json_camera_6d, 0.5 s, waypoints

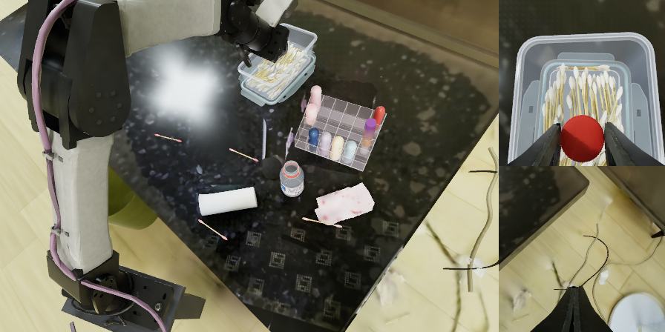R 459 -36 332, 30 -20 93, 93 -15 -33, 0. L 63 -265 664, 49 -9 87, 77 51 -38, 31. Camera 554, -15 -45 -88
{"right": {"position": [0.459, -0.036, 0.332], "rotation": [-0.201, -0.969, -0.143, 0.933, -0.145, -0.329], "gripper": 0.000}, "left": {"position": [0.063, -0.265, 0.664], "rotation": [0.403, -0.857, -0.322, 0.772, 0.507, -0.383], "gripper": 0.031}}

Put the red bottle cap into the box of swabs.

{"right": {"position": [0.460, -0.036, 0.332], "rotation": [-0.201, -0.969, -0.143, 0.933, -0.145, -0.329], "gripper": 0.000}, "left": {"position": [0.065, -0.249, 0.685], "rotation": [0.415, -0.861, -0.293, 0.771, 0.504, -0.390], "gripper": 0.046}}
